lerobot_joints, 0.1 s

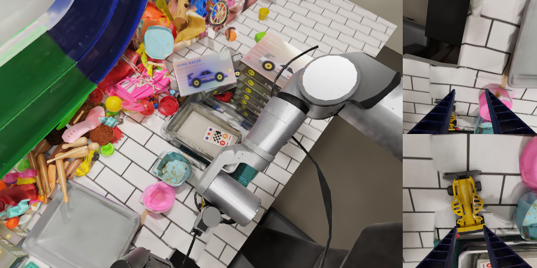R joints -90 -31 95 -100 -75 66 -97, 301 -19 75, 2 5 -100, 98 20 3, 45. L joints -50 67 -52 -117 71 84 -80, 314 219 126, 0 2 -100, 94 33 1, 51. Camera 310 38 771, 22 -26 -94, -76 -66 1
{"right_j1.pos": -89.5, "right_j2.pos": -30.5, "right_j3.pos": 95.2, "right_j4.pos": -100.0, "right_j5.pos": -74.8, "right_j6.pos": 66.0, "right_j7.pos": -96.6, "right_grip.pos": 44, "left_j1.pos": -49.7, "left_j2.pos": 66.7, "left_j3.pos": -51.9, "left_j4.pos": -117.3, "left_j5.pos": 71.0, "left_j6.pos": 83.8, "left_j7.pos": -79.7, "left_grip.pos": 50}

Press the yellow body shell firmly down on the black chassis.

{"right_j1.pos": -90.3, "right_j2.pos": -27.5, "right_j3.pos": 96.1, "right_j4.pos": -96.0, "right_j5.pos": -77.3, "right_j6.pos": 67.4, "right_j7.pos": -104.7, "right_grip.pos": 45, "left_j1.pos": -49.7, "left_j2.pos": 66.7, "left_j3.pos": -51.9, "left_j4.pos": -117.3, "left_j5.pos": 71.0, "left_j6.pos": 83.8, "left_j7.pos": -79.7, "left_grip.pos": 50}
